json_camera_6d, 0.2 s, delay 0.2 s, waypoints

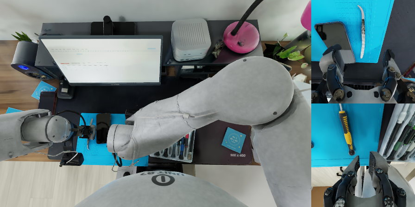R -69 166 683, 2 27 96, 100 4 -3, 19. L -305 124 704, 5 23 97, -100 0 5, 80. Camera 757, -2 -23 -97
{"right": {"position": [-0.069, 0.166, 0.683], "rotation": [0.046, -0.963, 0.264, 0.999, 0.040, -0.027], "gripper": 0.019}, "left": {"position": [-0.305, 0.124, 0.704], "rotation": [-0.010, 0.973, -0.230, -0.999, 0.002, 0.052], "gripper": 0.080}}

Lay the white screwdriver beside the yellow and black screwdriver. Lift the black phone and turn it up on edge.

{"right": {"position": [-0.015, 0.177, 0.677], "rotation": [0.100, -0.964, 0.247, 0.995, 0.093, -0.038], "gripper": 0.018}, "left": {"position": [-0.294, 0.124, 0.702], "rotation": [-0.006, 0.974, -0.227, -0.999, 0.006, 0.051], "gripper": 0.080}}
